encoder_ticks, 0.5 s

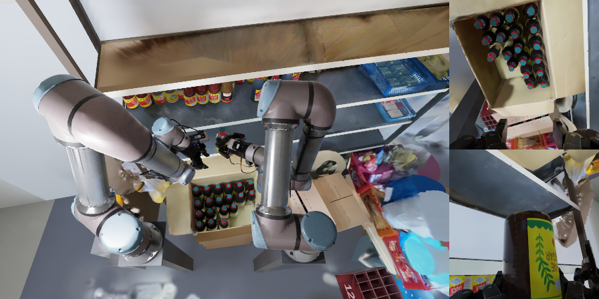R joints 86 -37 143 -250 -40 -29, 452 -2 28, 58 72 -38, -78 63 1, 60. L joints 55 -67 141 -180 -115 58, 364 70 -12, -5 -50 -86, 99 -10 1, 58. Camera -144 -10 980, 50 -1 -87, -1 -100 0
3026,1630,3677,-794,1589,1723,60,2669,1283,3658,0,736,2705,58

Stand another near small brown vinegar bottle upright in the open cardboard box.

3026,1634,3680,-804,1592,1721,21,2664,1062,3496,319,784,2547,58
